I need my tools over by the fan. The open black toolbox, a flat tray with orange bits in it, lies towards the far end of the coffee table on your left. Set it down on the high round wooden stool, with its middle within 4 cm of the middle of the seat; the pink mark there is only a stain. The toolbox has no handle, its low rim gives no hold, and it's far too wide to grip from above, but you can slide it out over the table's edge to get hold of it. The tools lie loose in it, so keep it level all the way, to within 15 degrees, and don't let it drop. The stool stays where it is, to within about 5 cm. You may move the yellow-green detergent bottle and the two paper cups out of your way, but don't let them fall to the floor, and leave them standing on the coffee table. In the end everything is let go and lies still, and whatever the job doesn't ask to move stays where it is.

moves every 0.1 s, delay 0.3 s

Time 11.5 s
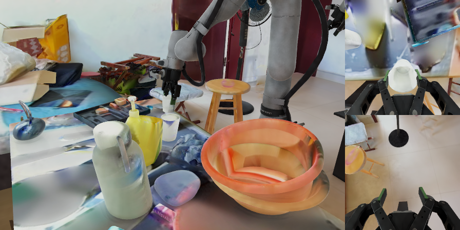C523 R736557692482588544593502535091e778512547 L494624573485598490451501587073e592488552

L528489458
L525489463
L524494465
L521498468
L517499477
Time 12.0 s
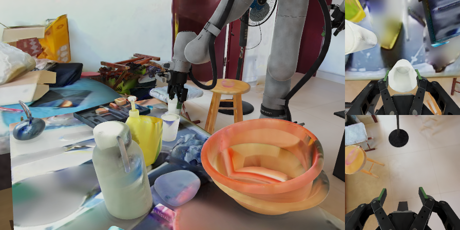C523 R736557692482588544593502535091e778512547 L502624559486599490450501587073e599486548

L512505484
L508508491
L505508494
L503510494
L502510494
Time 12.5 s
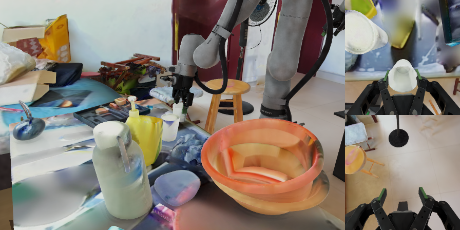C523 R736557692482588544593502535091e778512547 L507626550485599492450500587073e603486545

L501510494
L500507494
L500506494
L500506495
L500504495
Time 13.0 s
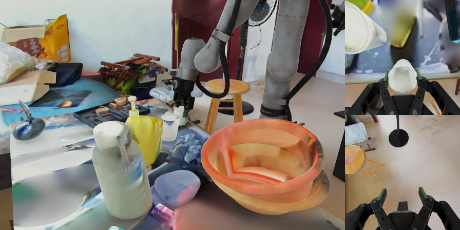C523 R736557692482588544593502535091e778512547 L508630550485599492451500587073e600486545

L500503495
L500502495
L500500495
L500499495
L500499495
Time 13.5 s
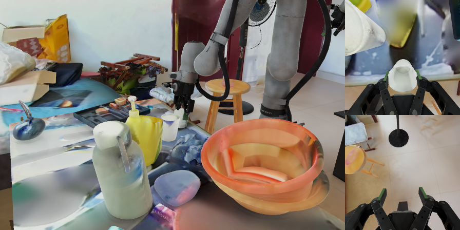C523 R736557692482588544593502535091e778512547 L509633550485599492452500588073e597487546

L500499495
L500499495
L500499495
L500499495
L500499497
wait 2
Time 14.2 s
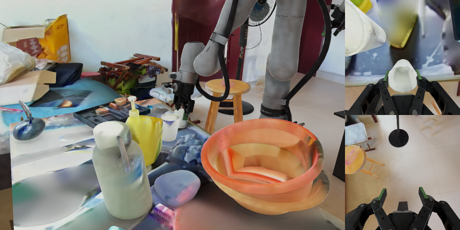C523 R736557692482588544593502535091e778512547 L508633549485598492451500587073e596487546

hold
L501499501500500500518
L501499501500500500518
L501499501500500500518
L501499501500500500517
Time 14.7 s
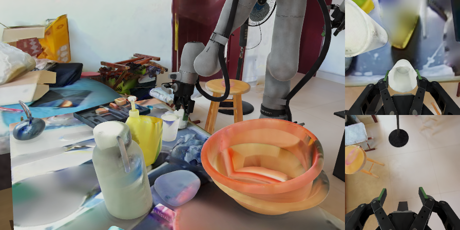C523 R736557692482588544593502535091e778512547 L508633549485598491451500587073e596487546

L501499501500500500509
hold
hold
hold
hold
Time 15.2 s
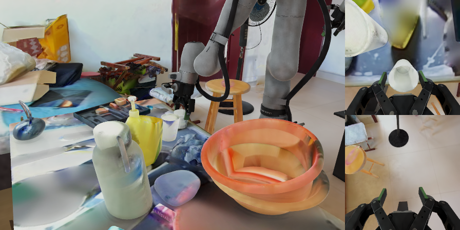C523 R736557692482588544593502535091e778512547 L508633549485598491451500587091e597487546

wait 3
L500495500
L500490500
L500477500
L501465500
L501455500
L501448501
L492450502
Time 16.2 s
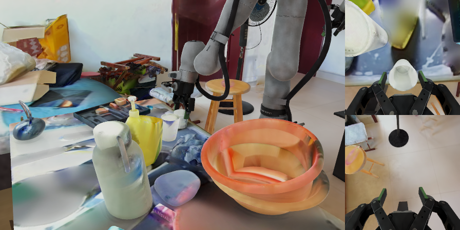C523 R736557692482588544593502535091e778512547 L508631549484598491451500587091e599487545

L484455503501501500500
L471467504500501501500
L461479504499501502500
L458489505
L453496503498501501500
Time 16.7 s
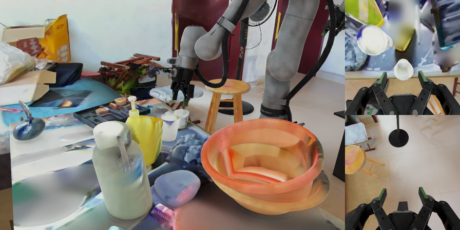C523 R736557692482588544593502535091e778512547 L505615547482598489449500586091e611485543

L449500502498501501500
L445501502497501502500
L456503503
L454503502497501502500
L451503502497500503500
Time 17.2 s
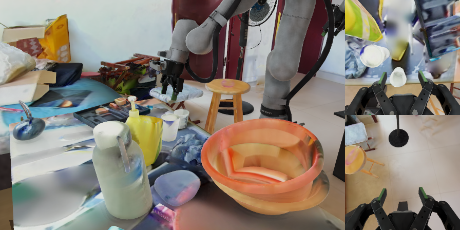C523 R736557692482588544593502535091e778512547 L491609546477596487449499586091e606485544

L444501501497500504500
L454502502498500503500
L452503501498500504500
L449504501497499504500
L444503500497499505500
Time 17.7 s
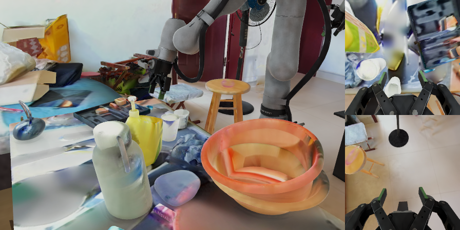C523 R736557692482588544593502535091e778512547 L477607545474595484449500586091e595487546

L453504499497499504500
L451506499497500504500
L449507498497500504500
L443506497496500505500
L453507498497500504500
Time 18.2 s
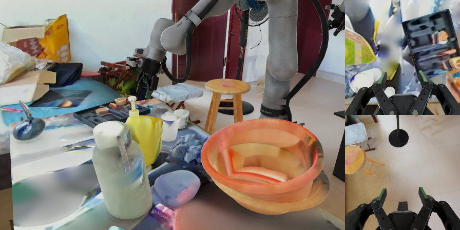C523 R736557692482588544593502535091e778512547 L463607545469593482448500585091e585491549

L451508498496499504500
L449510499496499505500
L443510499496499506500
L453509499496500505500
L451511499496500504500
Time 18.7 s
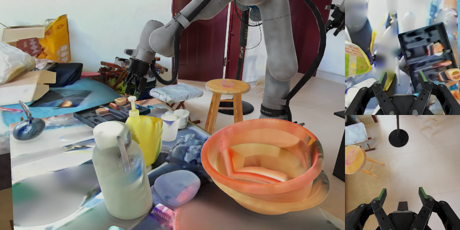C523 R736557692482588544593502535091e778512547 L449607544465591479447500585091e575496551

L448511499496500505500
L443511498496500505500
L453510499496500504500
L451511499496500505500
L448512500496500505500
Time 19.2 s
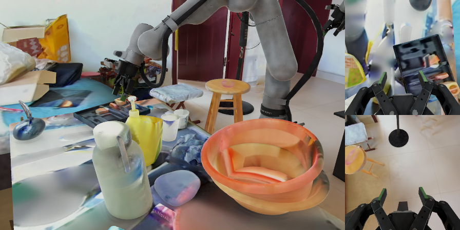C523 R736557692482588544593502535091e778512547 L435609542461589476446499584091e566502553

L443512499496499506500
L453511500496500504500
L455512501496500504500
L459511502497500503500
L461510501497499503500
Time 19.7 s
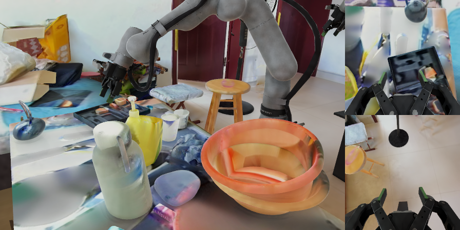C523 R736557692482588544593502535091e778512547 L420610541456586472446499584091e556511554

L465509501497499502500
L470510501498499502500
L474509501
L478509501
L481509501499499500500
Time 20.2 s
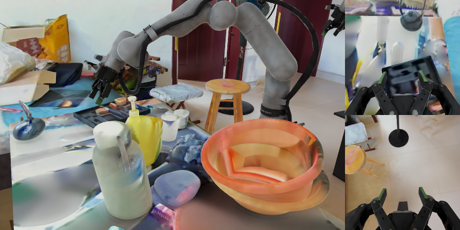C523 R736557692482588544593502535091e778512547 L408612540452582470446499584091e549520556

L483509502
L485509503
L485509504499499499500
L488509504
L491508504
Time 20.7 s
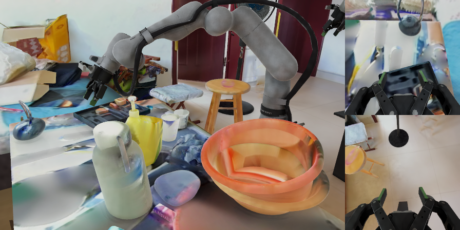C523 R736557692482588544593502535091e778512547 L402612539450581468445499584091e546525556

L494508504
L496508504
L497507504
L497507504
L497508504
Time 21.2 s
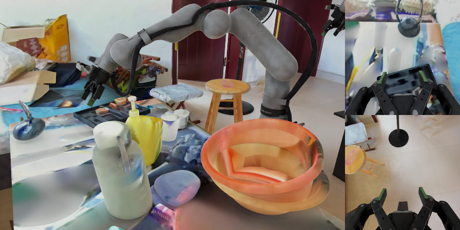C523 R736557692482588544593502535091e778512547 L400613539450580468445500584091e544528556

L497508504
L498508504
L498508504
L498508504
L498508504
L498508504
L498507504
L498504503
L498502502
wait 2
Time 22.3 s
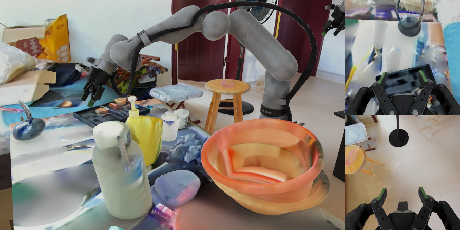C523 R736557692482588544593502535091e778512547 L399615540451581468444499583091e543530556

L501498499
L501498499
L501498500
hold
hold
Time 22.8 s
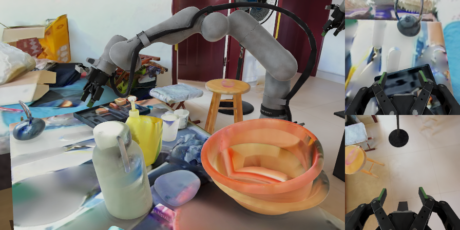C523 R736557692482588544593502535091e778512547 L398615540451581467444500583091e543531557

hold
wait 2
L499503498
L497507496
L490518491
L483527487
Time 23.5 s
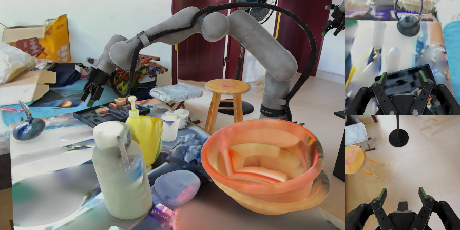C523 R736557692482588544593502535091e778512547 L398615540451581467445500583091e543531557

L476536483
L472540481
L471540483
L472537486
L477532491
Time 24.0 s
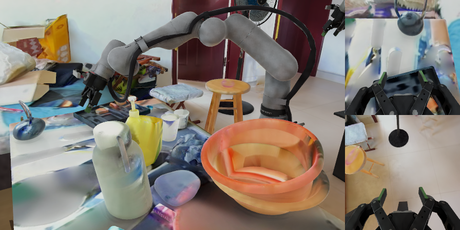C523 R736557692482588544593502535091e778512547 L396622537453581467444502583091e540538556

L482527495
L487522497
L490519499
L496512502503501500500
L501507505504501499500
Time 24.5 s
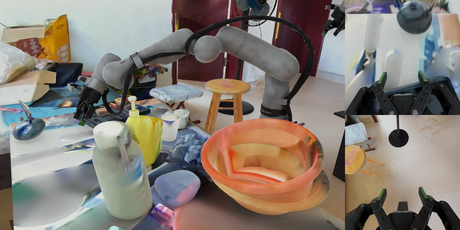C523 R736557692482588544593502535091e778512547 L390635532453581466445502583091e535554552

L506504507504501498500
L510503510505501497500
L514503513505501496500
L518503516505501495500
L521503518506502494500
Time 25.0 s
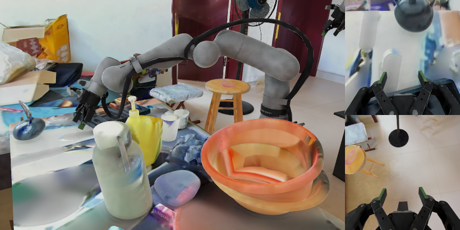C523 R736557692482588544593502535091e778512547 L389638532452581467445502583091e534558552

L523504520506502493500
L525505522506502493500
L527506522505502493500
L528506523505502493500
L530507523505502493500
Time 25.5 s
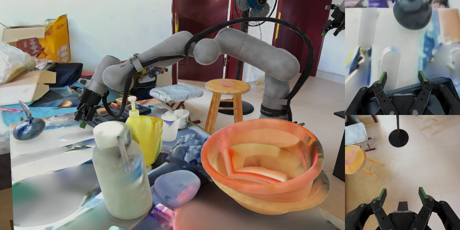C523 R736557692482588544593502535091e778512547 L390637535454583469445501584091e535555552

L531508524504502493500
L532509525504503493500
L533509526504503494500
L534510526504503494500
L535511527504503494500
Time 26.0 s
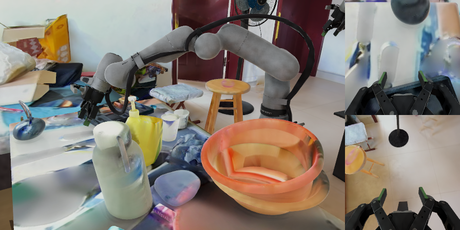C523 R736557692482588544593502535091e778512547 L394636538456585471446500584091e536549553

L535511527504503495500
L536512527504503495500
L536512527504503495500
L536512527504502495500
L536512527504502496500
